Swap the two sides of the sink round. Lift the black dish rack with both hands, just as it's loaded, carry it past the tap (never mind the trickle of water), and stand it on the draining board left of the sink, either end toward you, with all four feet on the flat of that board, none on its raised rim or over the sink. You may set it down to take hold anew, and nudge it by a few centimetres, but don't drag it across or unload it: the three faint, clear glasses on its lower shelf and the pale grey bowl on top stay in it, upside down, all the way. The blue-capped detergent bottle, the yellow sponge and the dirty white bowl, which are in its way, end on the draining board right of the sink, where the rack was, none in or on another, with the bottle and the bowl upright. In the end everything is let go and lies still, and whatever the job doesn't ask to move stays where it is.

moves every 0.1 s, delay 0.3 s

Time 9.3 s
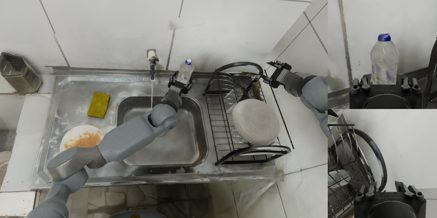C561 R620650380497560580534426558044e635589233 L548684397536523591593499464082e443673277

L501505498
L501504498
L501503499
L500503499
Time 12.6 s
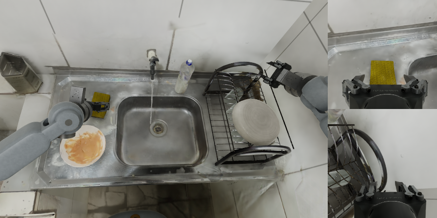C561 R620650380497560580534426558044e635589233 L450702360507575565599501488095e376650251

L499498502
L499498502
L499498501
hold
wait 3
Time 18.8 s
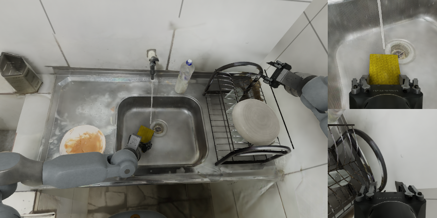C561 R620650380497560580534426558044e635589233 L504745335523576561593501464085e400661270

hold
hold
hold
L499492498
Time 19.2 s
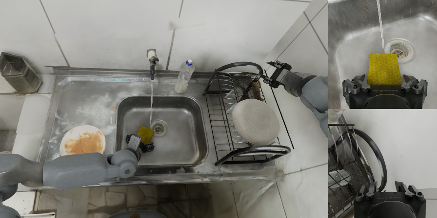C561 R620650380497560580534426558044e635589233 L504745335523576561593501464094e399661269

L498484496
L496463489500501500495
L494447485499501501495
L492435478498502503478e484482498
L489433473497504505481e485478500
L482436468497504507465
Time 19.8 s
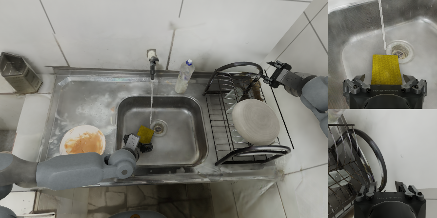C561 R620650380497560580534426558044e635589233 L500733331521577560594502465091e396657269

L476439466497503510475
L472446462497502512476e492454510
L468449462498501513487e494419514
L463455462500500514493
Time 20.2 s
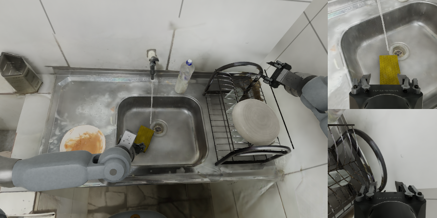C561 R620650380497560580534426558044e635589233 L491709318513583554592511462055e391642270

L458458464501499515500
L461473469500499514500e506413490
L466483477501499512500e506437486
L477499488500500507500
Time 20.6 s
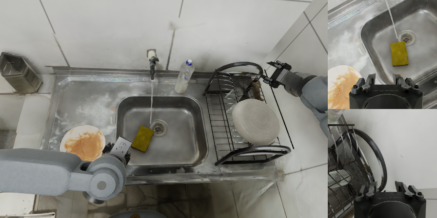C561 R620650380497560580534426558044e635589233 L476691302495586550589527462043e390613273

L488508498
L494508499e502490497
L498504497e505488499
hold
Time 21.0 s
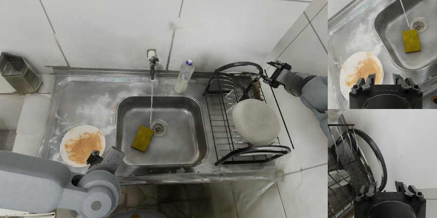C561 R620650380497560580534426558044e635589233 L466688297486585552585536463043e391594270

hold
hold
L497506501
L496511503
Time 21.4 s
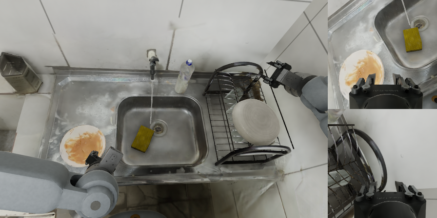C561 R620650380497560580534426558044e635589233 L466689297486585551585536463043e391592269

L493521505e506495503
L492528509e508494504
L491524509
L493521507
L496514504e510493505
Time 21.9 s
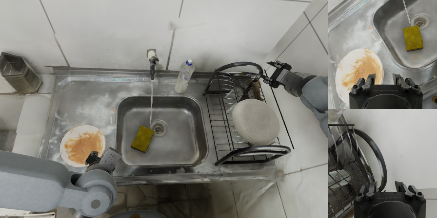C561 R620650380497560580534426558044e635589233 L464696299487585552585536462043e392592270

L497509502e513485503
L498503503501499501460
L498502502501499501460
L499502501500500500468
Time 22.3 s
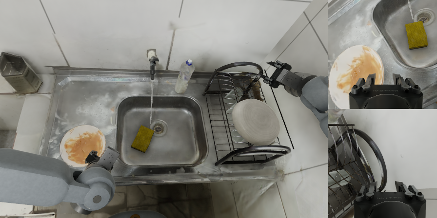C561 R620650380497560580534426558044e635589233 L462703301486585551585536463043e394591271

L499502501500500500488e508487499
L499501501500500500494e510483499
L499499500500500501494
L499495500500500500494
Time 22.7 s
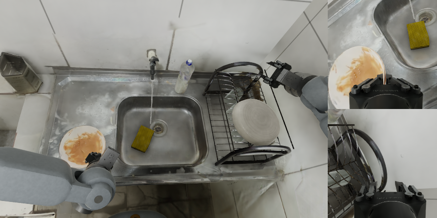C561 R620650380497560580534426558044e635589233 L462703301486585551586537463007e396588271

L499490501
L500479502e497482487
L502470503e496478483
L502474504
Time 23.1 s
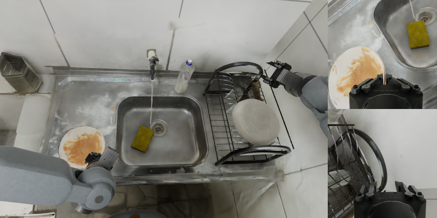C561 R620650380497560580534426558044e635589233 L461702301485585550585537463007e398583269

L501482504
L500491502
L501495503
L501497502
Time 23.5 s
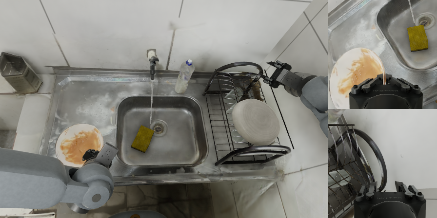C561 R620650380497560580534426558044e635589233 L462694301486585550585536463007e396578265

L501497502
L501497503
L500498502
L500499502
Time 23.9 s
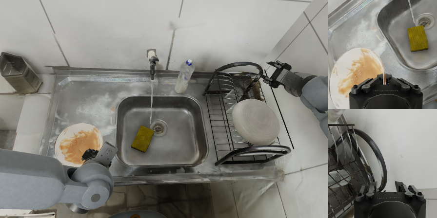C561 R620650380497560580534426558044e635589233 L462693301486585551585536463007e396577264

hold
hold
hold
L505498501500502500494
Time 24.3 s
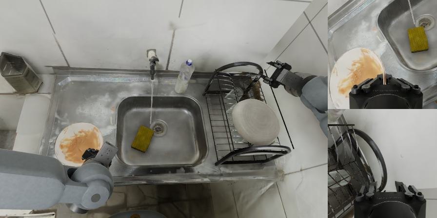C561 R620650380497560580534426558044e635589233 L462692301486585551585537463007e396577264

L510497502500504500494
L523499505500510500494
L533501508500516500494
L543505510499520500494
L549507510499523500494
L552509511500524500494
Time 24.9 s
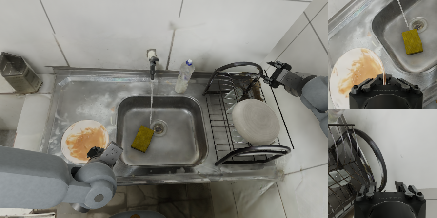C561 R620650380497560580534426558044e635589233 L471692303493584553579537451007e399577267

L551510512500523500494
L551513512499523500494
L551514513499523500494
L550517512499522500494
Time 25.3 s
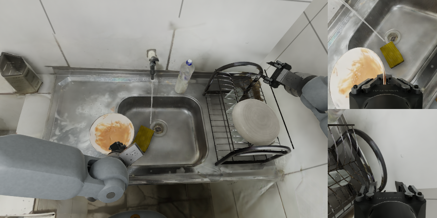C561 R620650380497560580534426558044e635589233 L492695307512585552557537427007e407580274

L550518513500522500494e533502515
L549520513500522500494e538498514
L547521515500522500494
L545526516500520500494
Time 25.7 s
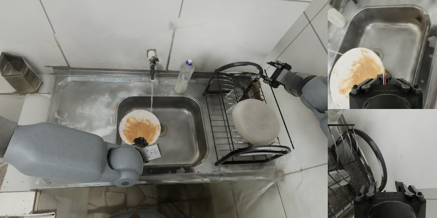C561 R620650380497560580534426558044e635589233 L514702311529585544528537411007e417585281

L543530515500519500494
L535533512499516500494
L528534512500512500494
L519534509500508500494
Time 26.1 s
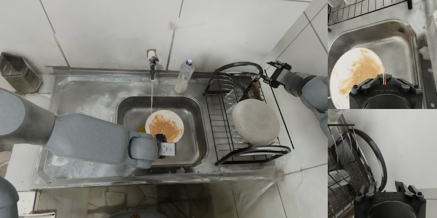C561 R620650380497560580534426558044e635589233 L534711315542585533497537407007e431588287

L514532506499506500494e505538511
L506527504499503500494e495538509
L504522502
L503514500
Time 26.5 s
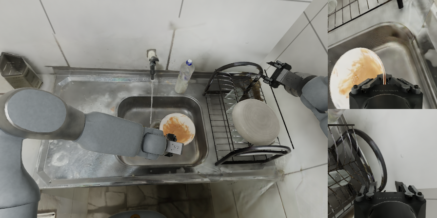C561 R620650380497560580534426558044e635589233 L543725318546585526483537409007e440598291

L503509500
L501506500e493515502
L500504499e491515501
L499502497499500500536
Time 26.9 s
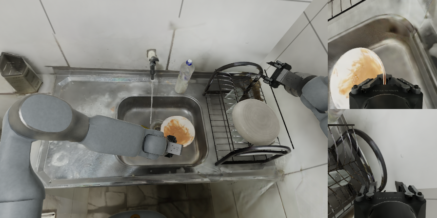C561 R620650380497560580534426558044e635589233 L544731319546585526484537408007e440607293

L499502497499500500536
L499502496499500500529
L499502496499500501511
L499502496
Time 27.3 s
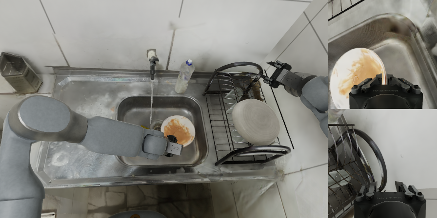C561 R620650380497560580534426558044e635589233 L544731320547584526483538409030e438610294

L500502497
hold
hold
hold
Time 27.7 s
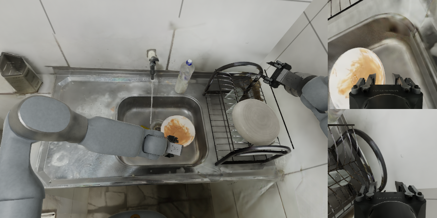C561 R620650380497560580534426558044e635589233 L544731319546585526483537409041e438609294

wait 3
L498493498
L496486495
L499466489499500497500
L502452481498501495500
L515446474496502490500e471486492
L526447467494502486500e473496494
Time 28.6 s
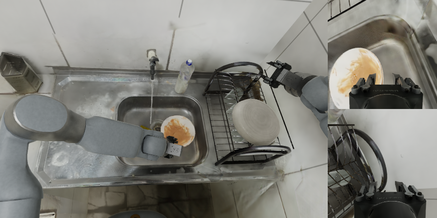C561 R620650380497560580534426558044e635589233 L543726316547585525484536408041e435607293

L538454466491501483500
L546459467491502481500
L546461472491501481506
L545460476490500481506
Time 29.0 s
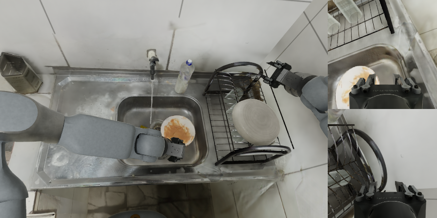C561 R620650380497560580534426558044e635589233 L552705304562577516488530405041e426604291

L541451483490499481505e493529502
L536445489491498482500e492531501
L527437498492496484500
L521433502492496486500
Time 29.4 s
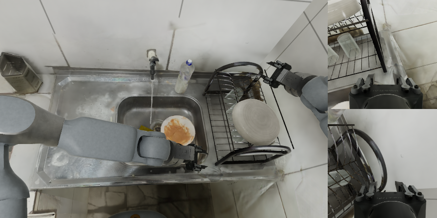C561 R620650380497560580534426558044e635589233 L571689293581559506494518402046e424611291

L517432508493495487500
L515433511494495488500e496512499
L517445513496496490500e503514501
L519460511496496491500
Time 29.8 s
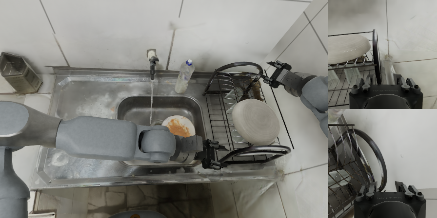C561 R620650380497560580534426558044e635589233 L580663292590543504502506400047e422617291

L517483508497497495500
L514496505499499498500
L508501504
L502500503
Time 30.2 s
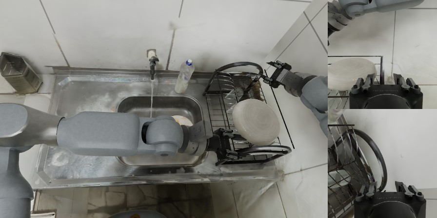C561 R620650380497560580534426558044e635589233 L588647295595532506507500400047e424621292

L500500503
L500500503
L500499503
hold
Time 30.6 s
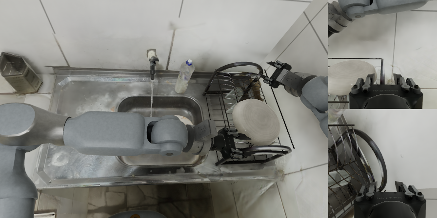C561 R620650380497560580534426558044e635589233 L590647296595532506507499400047e426621292

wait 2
R501503504 L505503501499499499500
R501506507 L511506502
R501514516 L519516501
R500519523 L524520503
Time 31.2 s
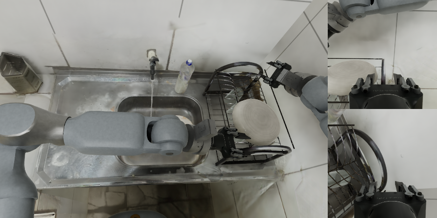C561 R620650381497560580534426558044e634589235 L590647297595531507508499400047e428622293

R501519521 L522521502
R501515518 L518516503
R501510512 L511511503e511513500
R501507508 L507508502e507512500
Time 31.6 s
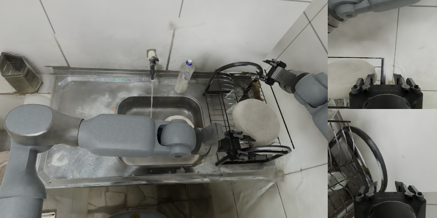C561 R620656388496560580534426558044e632588241 L599654297595531507508498400047e434626294

R500504505500500500460 L504503502499500500460
R500502504500500500460 L503501500500500500460
R500501502500500500468 L502500501500500500463
R501497502501500500486 L501500499500500500482
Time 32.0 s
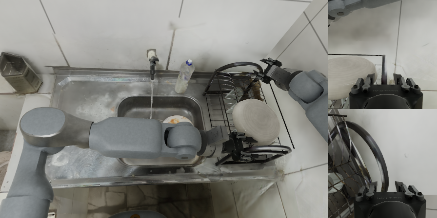C561 R620659392497560580534426558032e630588246 L602658297595531507508498400037e438629294

R501495502501500500486 L501498499500500500487
R501493502501500500486 L500496499500500500487
R501488502 L500491499500500500487
R501482502 L501485499
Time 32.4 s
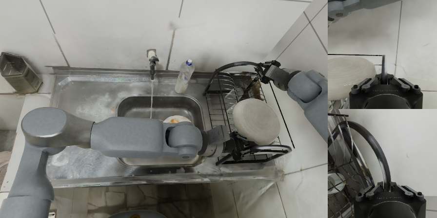C561 R620660392496561579534426558015e629588247 L602658298595531507508499400014e439629294

R502477503 L501479500
R502473505503500500490e502499495 L502475502
R501475506503500499490e502500496 L502477503
R502478506504501500490 L502481503
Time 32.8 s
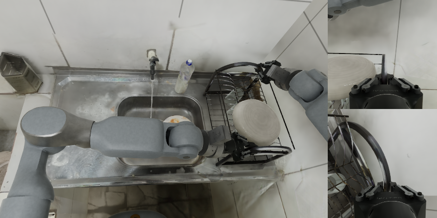C561 R620659391496563578534428560015e629587247 L602657297594533506508498400014e439628294

R501483506503500500490 L502484502
R501485505503500500490 L502486502
R501486505503500500490 L502487502
R501486506503500500490 L502487502
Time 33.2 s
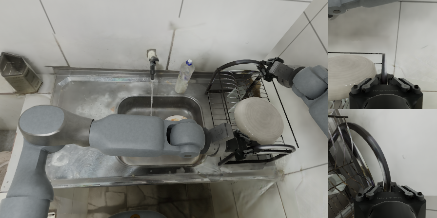C561 R620656391496562578534427560015e630587246 L602654297594533507508498400014e439626294

R501486506503500500490 L502487502
R501486505503500500490 L501490502
R500490504 L501494500
R500493503 L500497500
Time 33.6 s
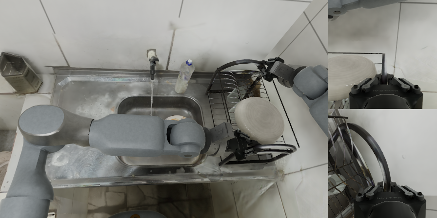C561 R620655391496562578534427560015e630587246 L602652297594532507508498400014e439626294

R501496502
R501497501
R501497501
R501498501
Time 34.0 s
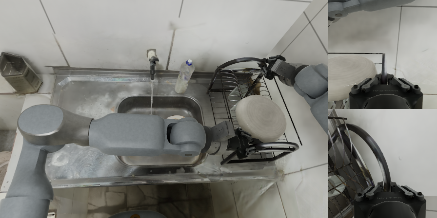C561 R620653392496561579534426559014e630587245 L602650298595531508509499400014e439626294

hold
hold
hold
hold
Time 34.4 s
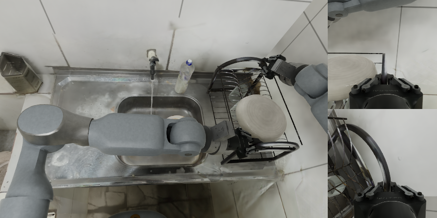C561 R620653392496561579534426558014e630587245 L602650298595531508509499400014e438625294

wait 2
R497498499 L498499497
R494496497 L495497495
R486492493 L488493491
R480490490 L482490487
R471487485500499501490 L474487483500501501490
R465486482500499502490 L468485480
R455485480501499503490 L460483477500501502490
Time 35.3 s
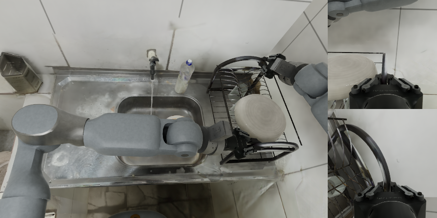C561 R616649390496560580534426558014e630586243 L598647296595531508509499400014e433624293

R449484479 L454483476e457482488
R443485479501497502490 L450485475501501501490e452483483
R442488480501496502490e499496497 L450488476
R442493481500497502490 L449492477501501502490
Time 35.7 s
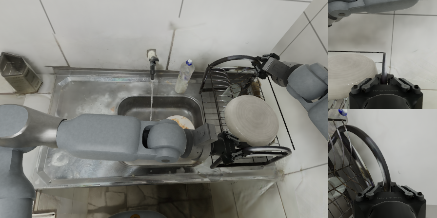C561 R602643383496559580537426557014e631584239 L582641290594533508509498400014e419621290

R441495482500497502490 L448494479
R440498484501496501490 L447497480
R441503484500496501490 L446500481
R441506485500496501490e483481514 L446502482
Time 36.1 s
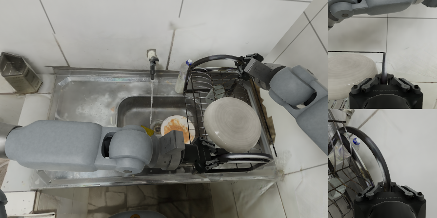C561 R580637376491557581538427556014e629582239 L560636283594534508509500400014e398617279

R441505486501496502490e480479516 L446502484e452498445
R442505487501495501490 L446502485500501502490e456499439
R444505488501495501490 L447503487
R444506490501496502490 L446503489
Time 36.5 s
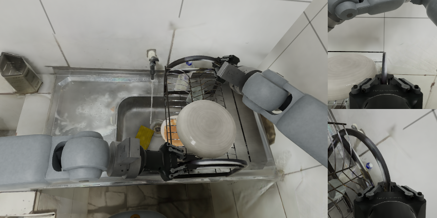C561 R556636371486555582539427556014e624577245 L538635277594534508508500400014e377618259

R444506491501496503490e474484522 L446503490
R444506492502495503490e471482521 L446502491
R445504493502494502490 L446501492
R446505494502494503490 L446501495
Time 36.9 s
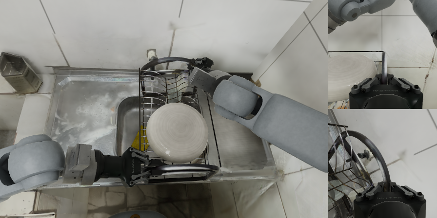C561 R533636368479553583539427556013e616572253 L515636273593536508508501400014e363619232

R446504496502494504490 L446501497
R446506500502495504490e463489523 L445503501
R447508504502496503490e458489524 L445504505
R448511509502496502490 L446507510497498499490
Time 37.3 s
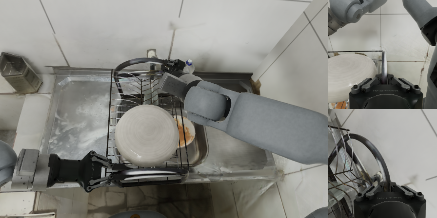C561 R509636365469548582538427557013e603567262 L492636270593536507507502400013e359622205

R449514512501496502490 L446510514497498499490e504491477
R450517517501497502490 L446513518498499499490e503488487
R451518519501498502490 L447515521
R454520522500498502490e458517528 L450516523497498499490
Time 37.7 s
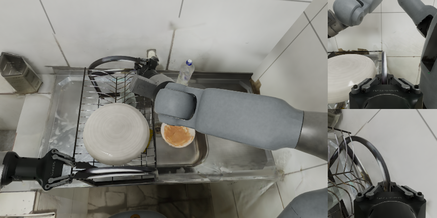C561 R487639368462544582538426556013e587566273 L471638273593536507507502400014e360622191

R456522523 L452517525497498499490
R462521523 L457517525498498499490
R465520522500500501490 L461516523498498499490
R472518519e479528519 L468515521498498499490
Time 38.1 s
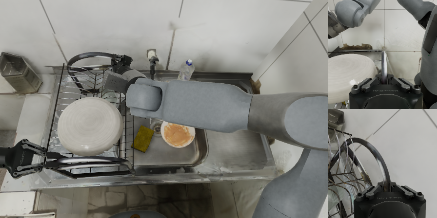C561 R466645376459541581538426556013e571571284 L451645281593537507506502400014e360620190

R477517517e485529517 L472513519498498499490
R484515513 L479510515498498499490
R488513510 L484509511498498499490
R493510508 L489507509498498499490
